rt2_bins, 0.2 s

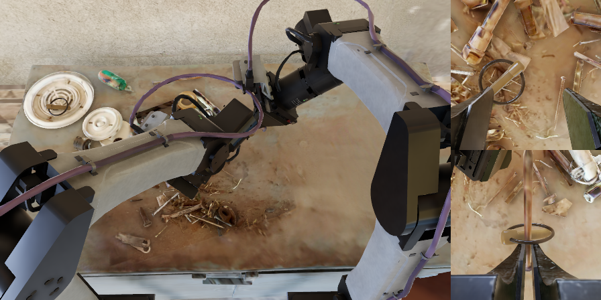R 347 -71 114, -8 75 -66, 99 10 -1, 5. L 278 52 42, 38 33 -86, 82 -55 15, 67. Camera 6 -6 692, 44 -1 -90, -1 -100 0

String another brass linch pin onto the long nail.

0 128 128 128 128 128 128 255 128 128 128 128 128 127 59
